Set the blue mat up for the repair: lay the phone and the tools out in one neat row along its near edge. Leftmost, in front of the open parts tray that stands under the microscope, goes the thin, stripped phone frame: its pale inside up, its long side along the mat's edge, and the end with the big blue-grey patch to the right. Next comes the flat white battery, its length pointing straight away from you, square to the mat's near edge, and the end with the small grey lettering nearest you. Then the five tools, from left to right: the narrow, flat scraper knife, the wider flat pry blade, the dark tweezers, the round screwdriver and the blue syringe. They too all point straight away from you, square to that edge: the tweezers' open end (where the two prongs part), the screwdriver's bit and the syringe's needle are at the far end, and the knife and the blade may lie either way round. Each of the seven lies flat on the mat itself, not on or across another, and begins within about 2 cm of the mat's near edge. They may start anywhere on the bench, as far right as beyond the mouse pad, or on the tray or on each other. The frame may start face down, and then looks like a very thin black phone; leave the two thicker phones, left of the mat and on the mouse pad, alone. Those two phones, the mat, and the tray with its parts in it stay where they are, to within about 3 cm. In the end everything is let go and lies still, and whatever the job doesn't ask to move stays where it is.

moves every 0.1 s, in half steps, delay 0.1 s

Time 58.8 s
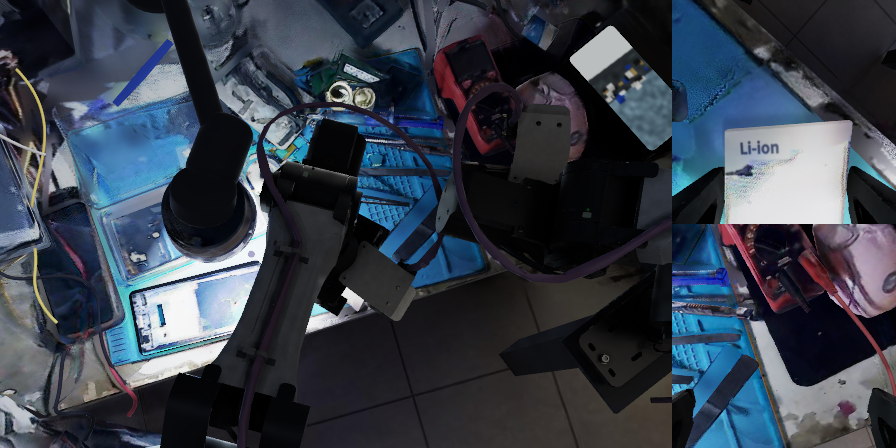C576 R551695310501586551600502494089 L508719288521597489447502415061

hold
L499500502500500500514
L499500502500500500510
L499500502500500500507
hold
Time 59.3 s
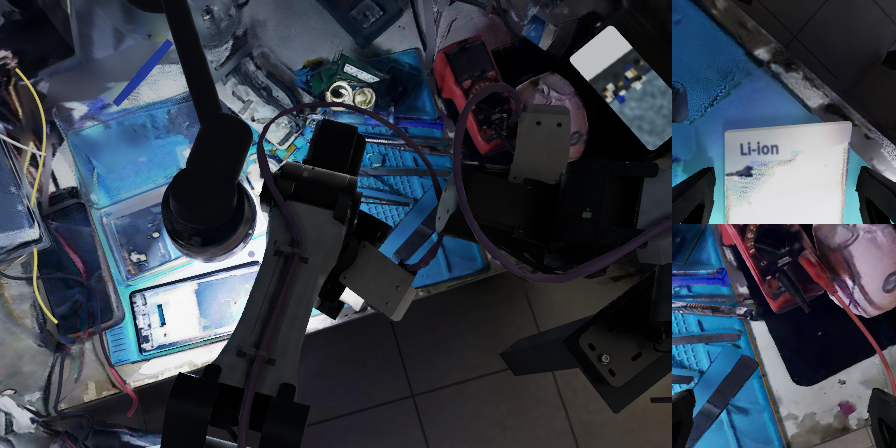C576 R551695310501586551600502494089 L508719288522597489447502415071

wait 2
L501486509504500500500
L502474516507500499500
R480502485506484500500 L503456519510500497500
R461506474511468500500 L504440523512500498500
R454508471513462501500 L494436493507498499500
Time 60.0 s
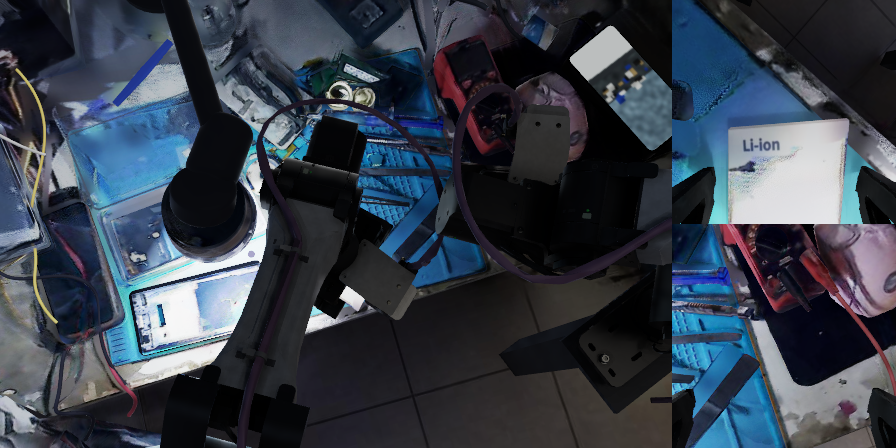C576 R550695309499586551600503497089 L508717288522597489447502415071

R458508477513464499500 L482432465504496500500
R462508482515468500500 L473428439502494501500
R470506490513474499500 L478428448504494500500
R470506488513474499500 L475426455510486497500
R467504487514472502500 L470432451510478497500
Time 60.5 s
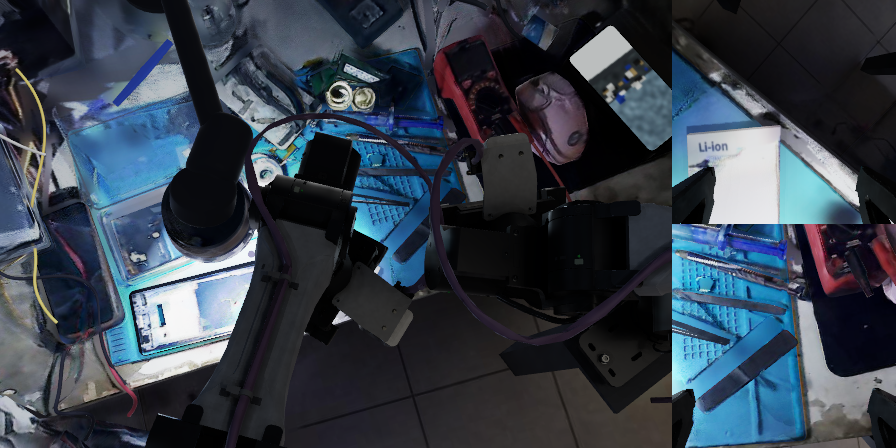C576 R542696303487583555598503519089 L505709278521597485447498415071

R462506482514468502500 L463432442510472497500
R468506487513474501500 L474436464514472497500
R468504487514474502500 L471438469516472498500
R465504486514472503500 L468442466514470497500
R463504481514468503500 L459444451512466498500
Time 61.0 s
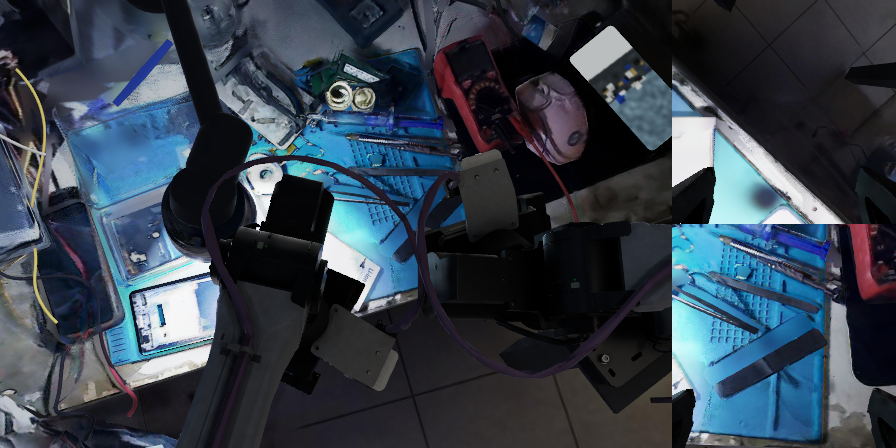C576 R537697300478580556594502535089 L500701266521597487457497410071

R467504487514474503500 L465448464514470497500
R463502485513474505500 L458452466514470497500
R462504482513472505500 L448460464512470498500
R459504479513468505500 L436464455509468499500
R464502483513474505500 L448466464509474499500
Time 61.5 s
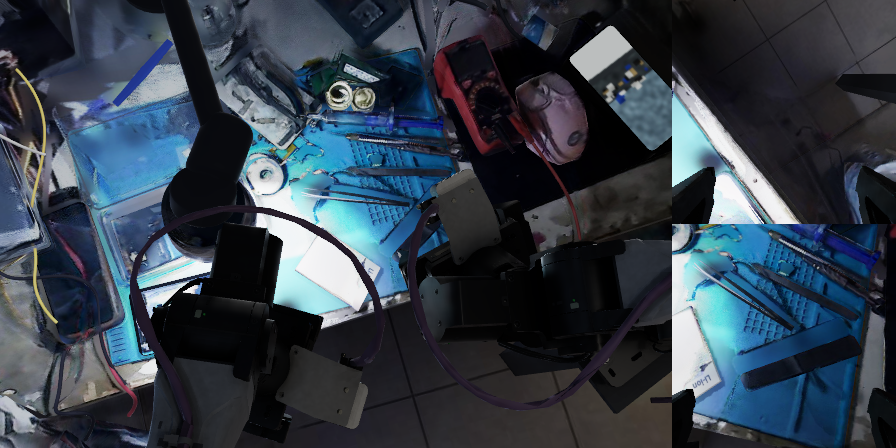C576 R531698295465576555585501552089 L489695255523597493475499403071

R462502482512472507500 L443470466509474499500
R458502481512470507500 L435476468509474499500
R456502476513468510500 L422480462509470499500
R461500480510472508500 L440482472508478501500
R460500477509472510500 L439482475510480502500
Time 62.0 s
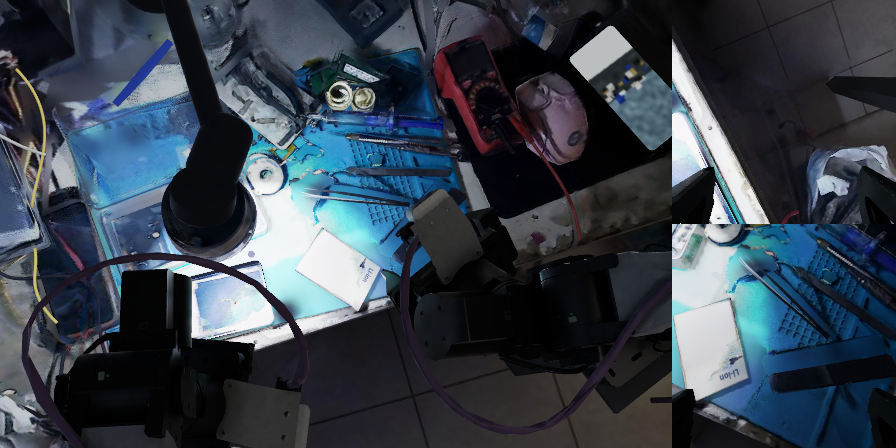C576 R525699292455572552575500566089 L476692247524597497494499400071

R456500476509470510500 L434484478508482501500
R452502470509466510500 L416486473508476501500
R460502471507470509500 L435486478510484502500
R456498469506468511500 L437486490509484504500
R453498466506466513500 L432486503509484504500
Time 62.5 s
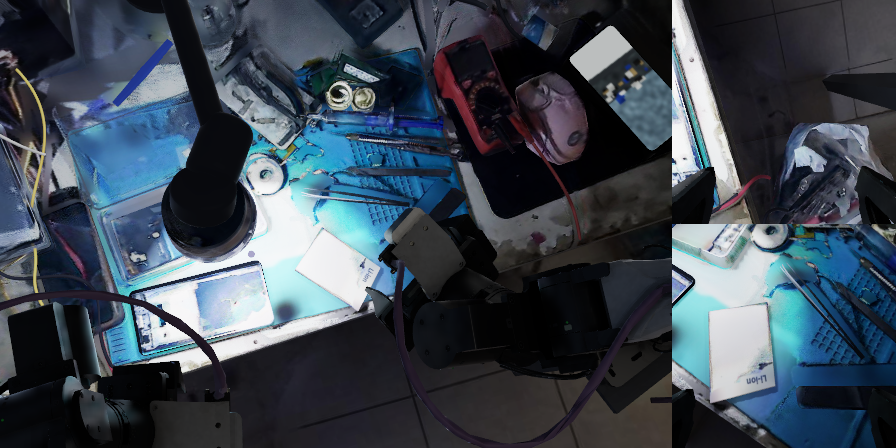C576 R519700289445568548564498577089 L463691243525597501508499400071

R450500465504464512500 L418486510509480506500
R457500468504470512500 L429486517509484506500
R464500477502478512500 L439488523509490506500
R472502484501486509500 L449488525509494506500
R478506489499490508500 L451488526509494506500
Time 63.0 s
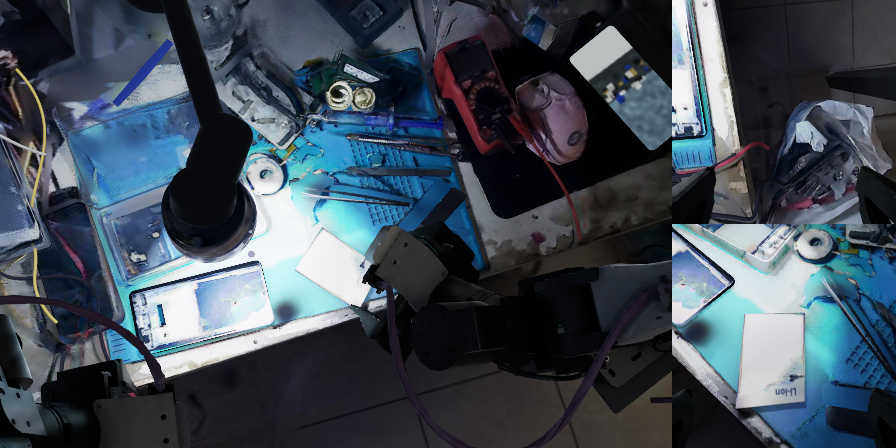C576 R514701286437565542553497585089 L451691245526597504519499402071

R481508493498494506500 L456488523508496507500
R485506494498494506500 L461488521508496507500
R486504492498494506500 L467488519506498507500
R487502495499496508500 L468488515506496507500
R489502496500496506500 L471488514506496507500
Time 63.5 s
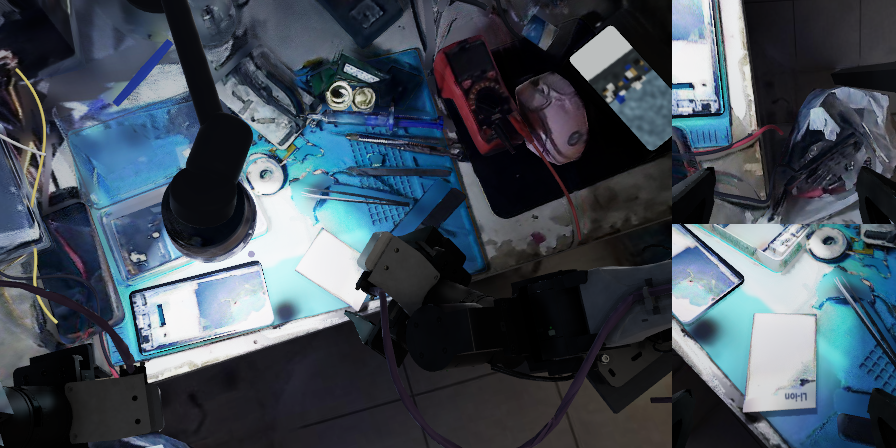C576 R513703285436565540551497586089 L446691248525597505521499402071

R490504498498496506500 L471488512506496507500
R490502498498498506500 L471486512506496507500
R490502498498498506500 L474488511506498507500
R491502494 L480488507506498507500
R491500494 L483488504506498507500
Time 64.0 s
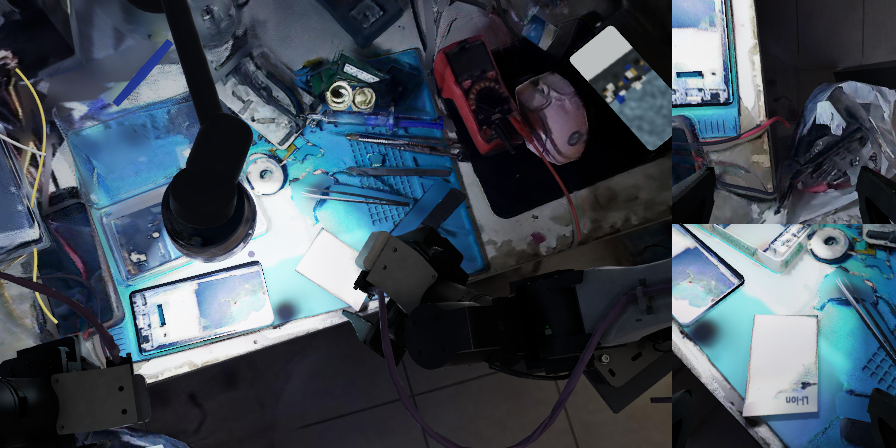C576 R512704285435565540551498586089 L443691250525597505522500402071

R493500495498496506500 L485488505506498507500
R493500495498498506500 L485488505506498507500
R493500495 L485488505506498507500
R494498498 L486488503506498507500
R496498499 L490490504504500506500
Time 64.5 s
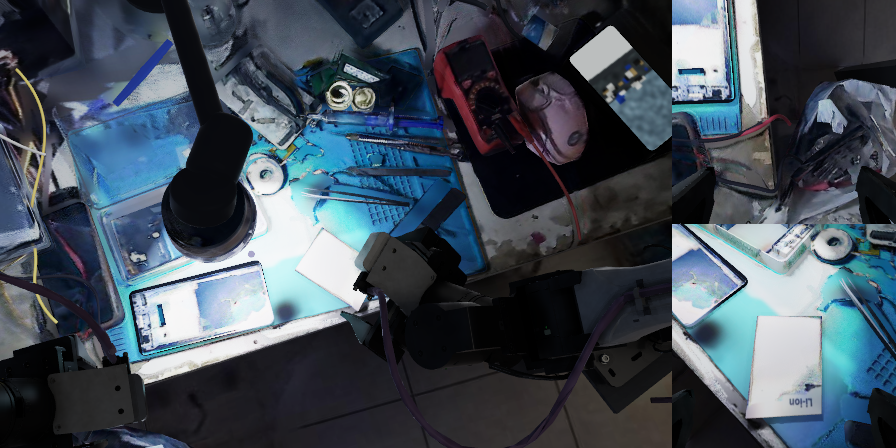C576 R511704285434564539550499586089 L442691250525597506523500403071

L492490503504500506500
L494492504504500506500
L497494501
L497496501
hold
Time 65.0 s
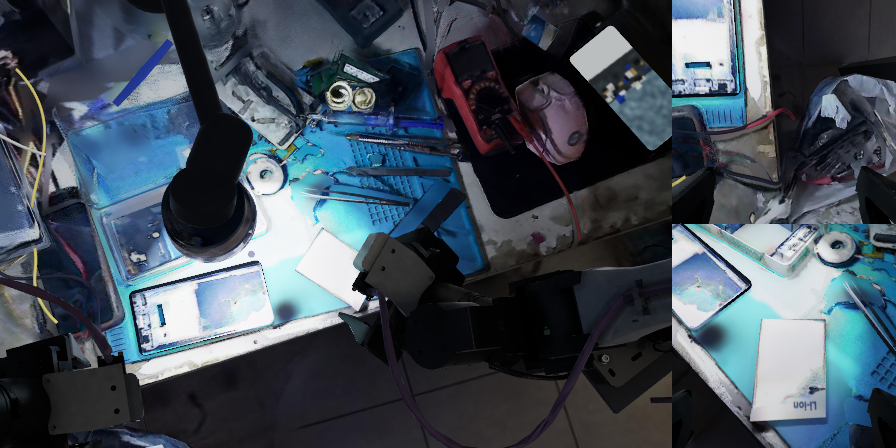C576 R511704284433564539550500587089 L441689250523597508522502403071

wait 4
L503502499
L503502499
L503502499
L503502499
R493524508501502498493
R485542516501504498493 L503502499
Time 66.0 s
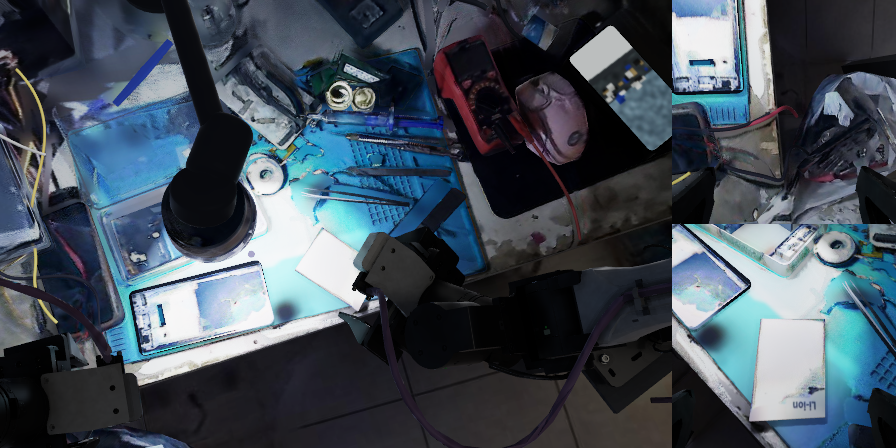C576 R511704285433564539550500586088 L441689251522597508522503403071

R481554520503504499495
R481538514
R474518507499500508500
R471508503497498512500
R473510502498498510500
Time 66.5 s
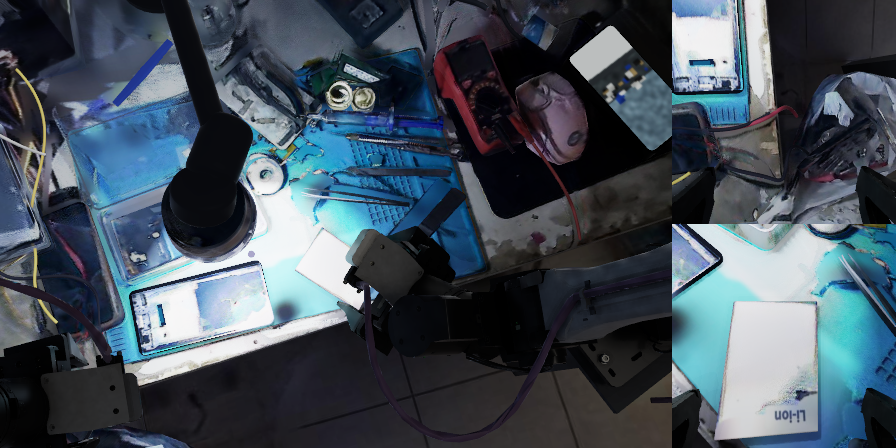C576 R510714288437566541552497585083 L441689251522597508522503403071

R476512501499498508500
R478510500500498506500
R480510501500500506500
R482510501
R480510501500500506500
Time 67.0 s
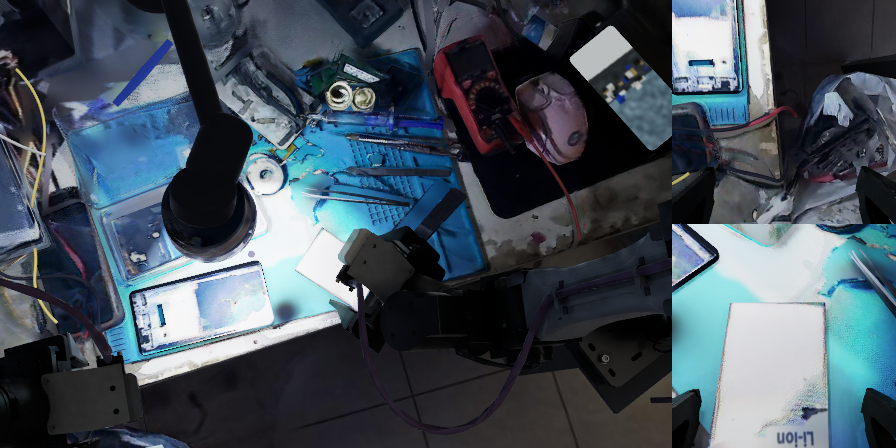C576 R508718289436565541552497585083 L441689251522597508522503403071

R482504501
R487504501
R491504501
R494504500
R494504500
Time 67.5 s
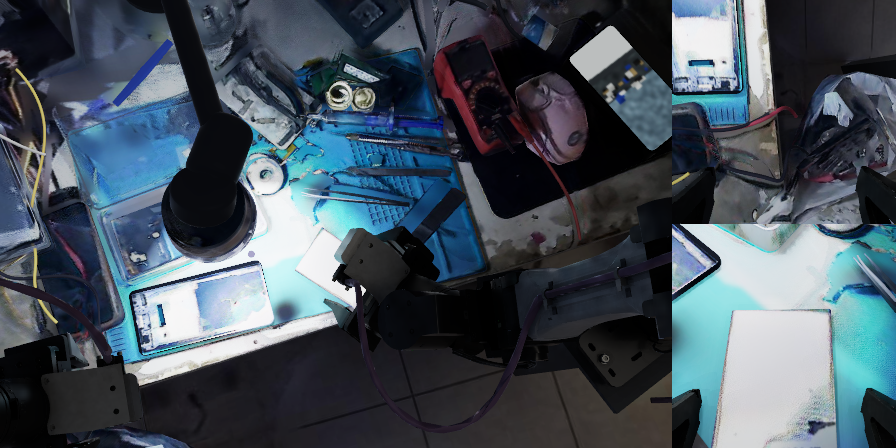C576 R506718289435564541552499585083 L441689251522597508522503403071

R494504500
R494502498
R496502499
R496504499
hold
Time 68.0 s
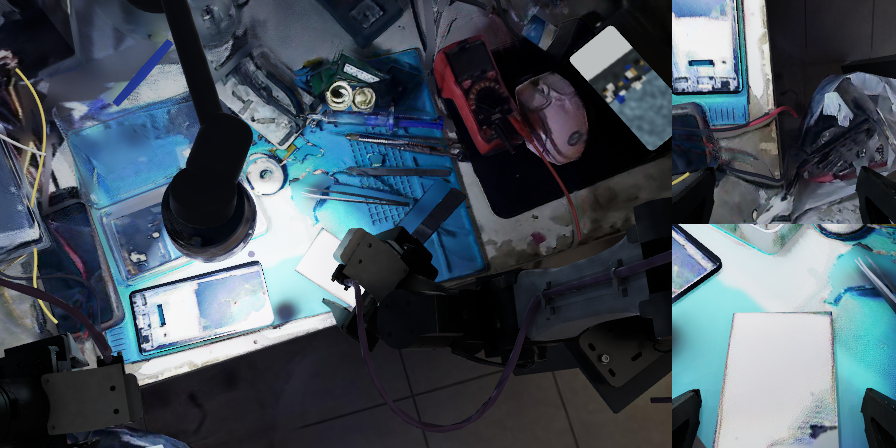C576 R506718289434563541552499585083 L441689251522597508522503403071

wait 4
R503502499
hold
R503502499499500497494
R503502499499500497494
R504502500499500497488
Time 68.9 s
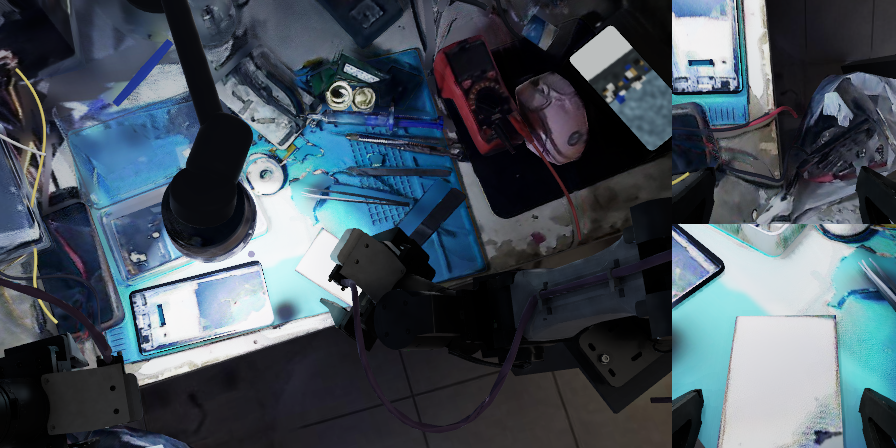C576 R505718289434563541552499585079 L441689251522597508523503403071

R506502500501500498488
R506502500500500500488
R506502502500500500488
R506502502500500500488
R506502502500500500488
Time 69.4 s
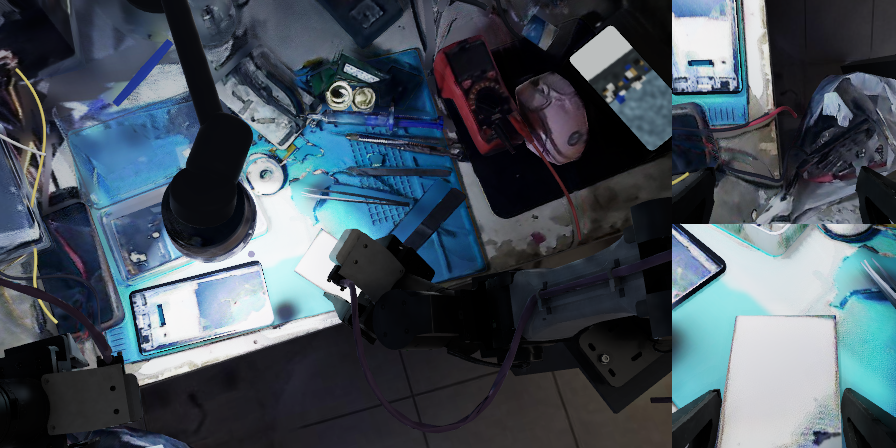C576 R505718289434563541552499585061 L441689251522597508523503403071

R506502502500500500494
R506502500500500500494
R504488500501500498494
R504470500501500498504
R506454500
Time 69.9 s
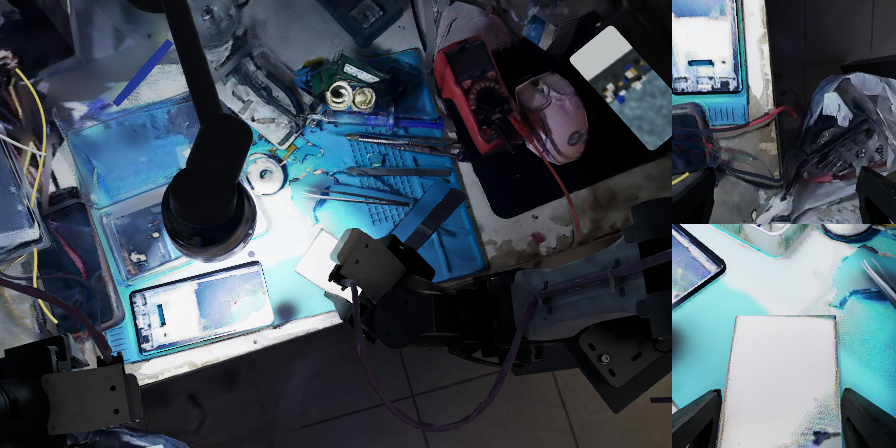C576 R506718289435564540552498586061 L441689251522597508523503403071

R499438502
R488442502501502507500
R480452501501502509500
R476462501500502511500
R471460501501502513500
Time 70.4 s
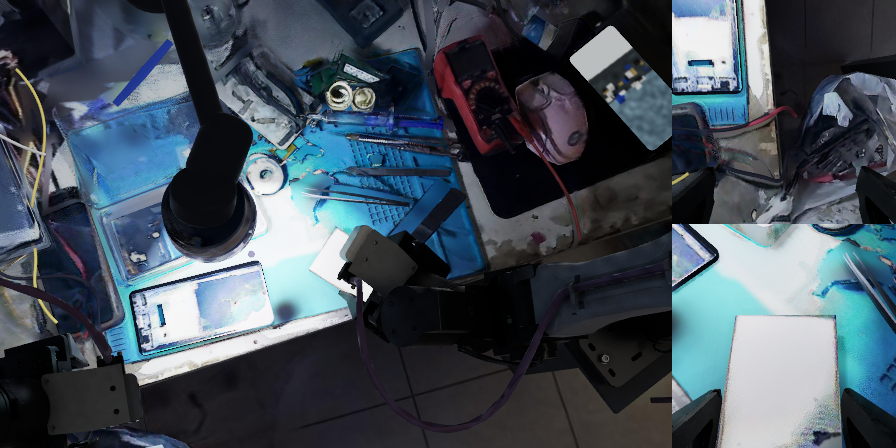C576 R510715289439568540551495586061 L441689251522597508523503403071

R467456502501502518500
R463454500501502518500
R465456501501502518500
R476466501500502515500
R488482502501502509500
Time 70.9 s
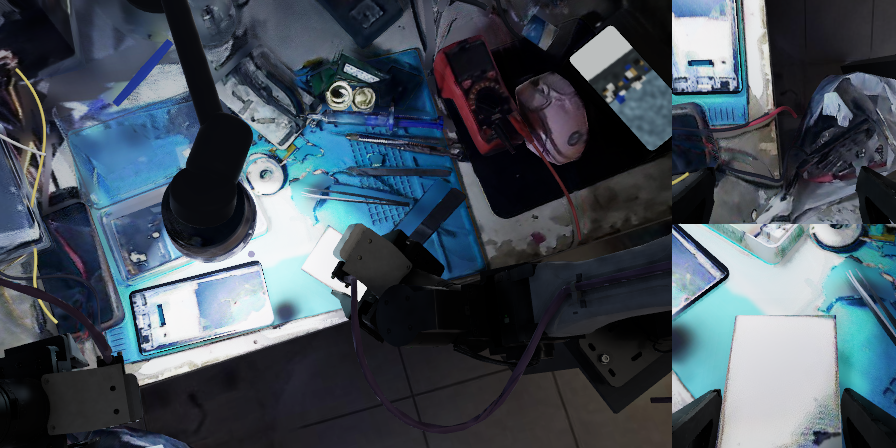C576 R506711289436565540551498586061 L441689251522597508523503403071

R497494503
hold
hold
hold
hold
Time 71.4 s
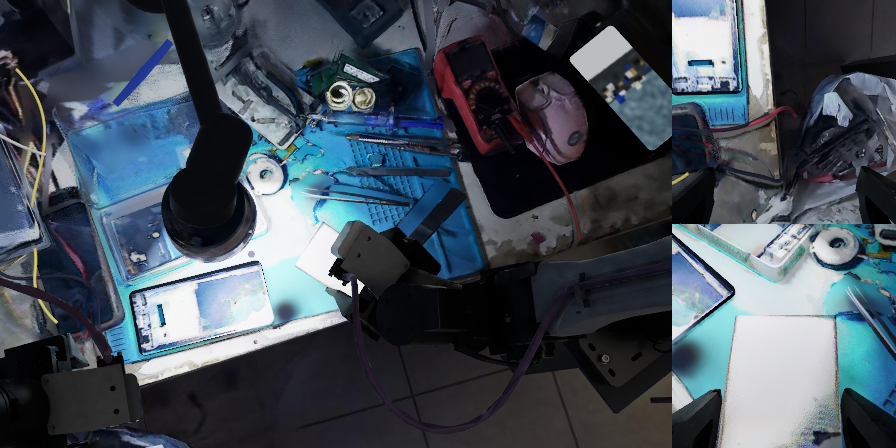C576 R506710289435564541552499585061 L441689251522597508523503403071

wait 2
R495502491500514500500
R487500484500528500500
R481500477499542497500
R486508477498548495500
R499516487499554491500
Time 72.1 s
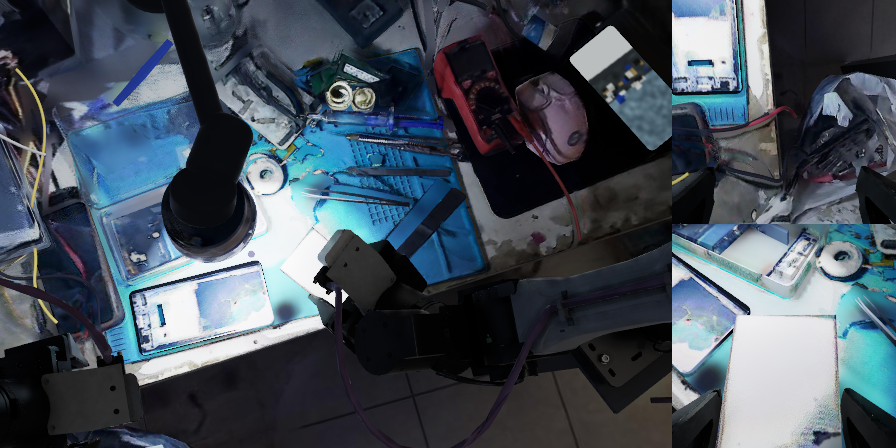C576 R500707285437562547561503579061 L441689251522597508523503403071

R511522494501556487500
R515524495503556486500
R517522494504556484500
R519522495506556485500
R524522494507556483500
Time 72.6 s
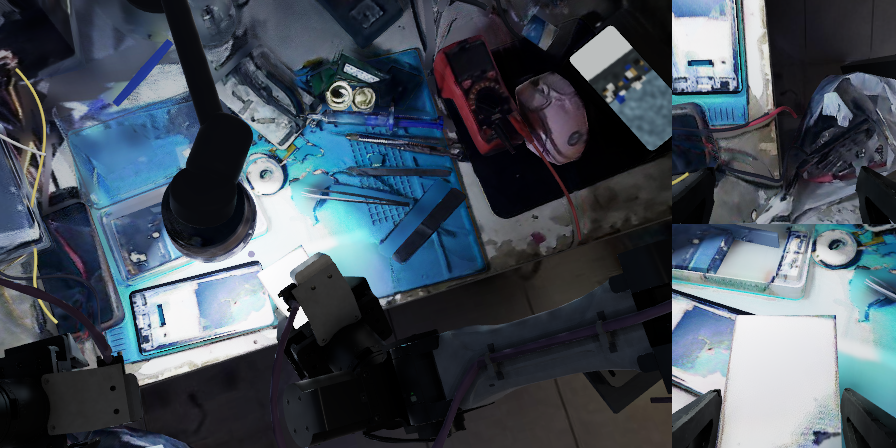C576 R492707279455564562584507554061 L441689251522597508523503403071

R530528499507556481500
R536532502508556480500
R539534531510540480500
R541530553513524479500
R540524566513512479500
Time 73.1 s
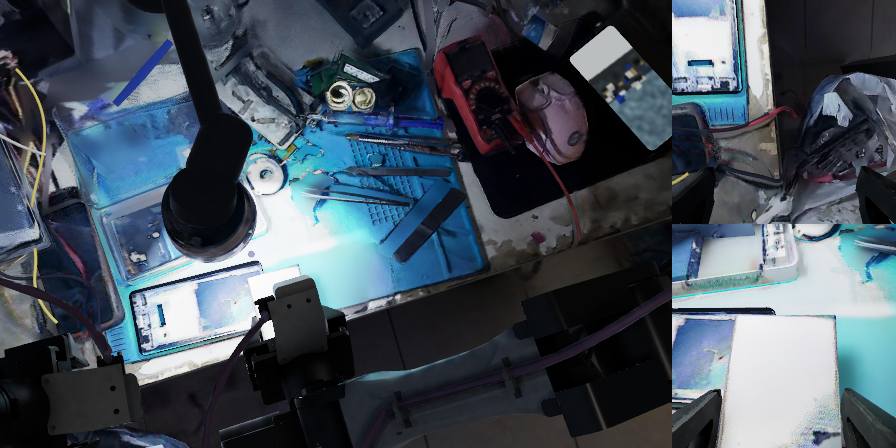C576 R489710277472566570595509529061 L441689251522597508523503403071

R534520555513506479500
R529522546512502481500
R522522537512498481500
R523520529512496481500
R521524522511496483500
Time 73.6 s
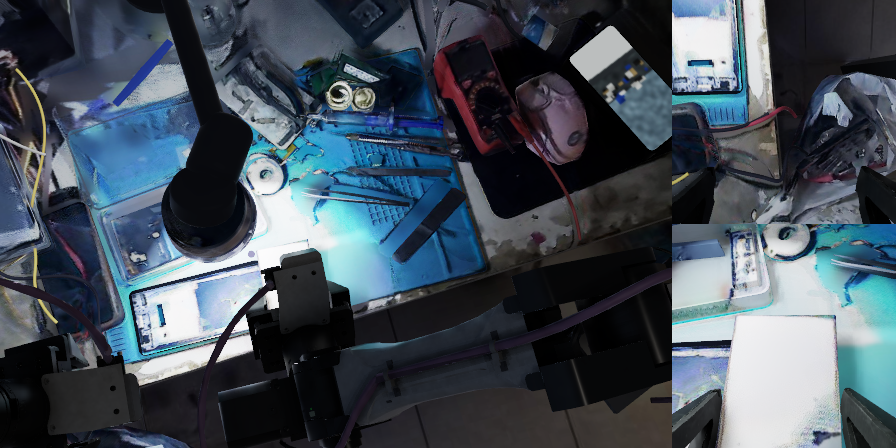C576 R489711284476566571596509525061 L441689251522597508523503403071

R526530521510498480500
R527534519510498480500
R527538518510498480500
R530542516511498478500
R531542515511498478500
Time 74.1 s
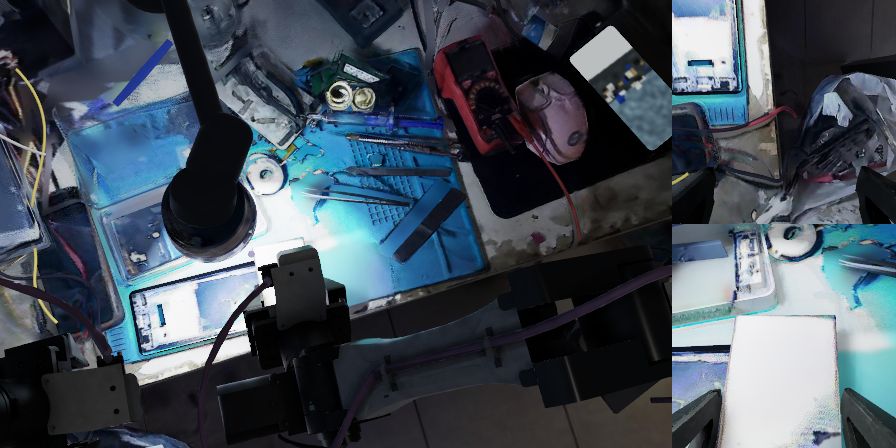C576 R489713285475566571596510525061 L441689250522597508523503403071

R531536515511498478500
R533528515511498478500
R533524515511498478500
R533524515511498478500
R533524515511498478500
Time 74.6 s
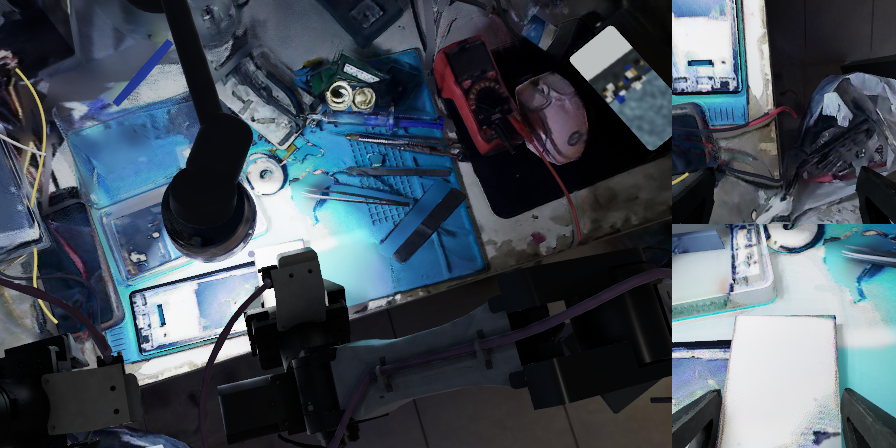C576 R488715285475566571596509525061 L441689250522597508523503403071

R533524515511498478500
R531520515508498480500
R523512512506498485500
R517506507504500491500
R512506503501500492500
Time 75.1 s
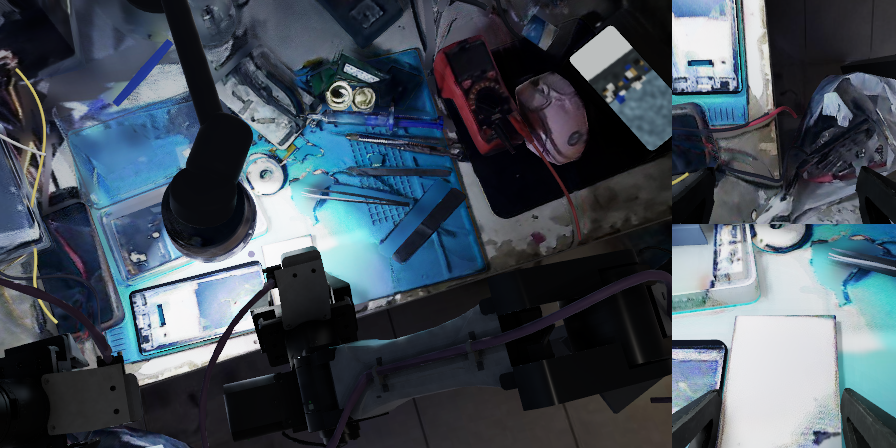C576 R492717287479564574596501526061 L441689250522597508523503403071

R506506500
hold
R497498497
R497498497
R497498497
R497498497
R497498497
R497498497
R497498497
R497498497
R497498497
R496498499497500501514
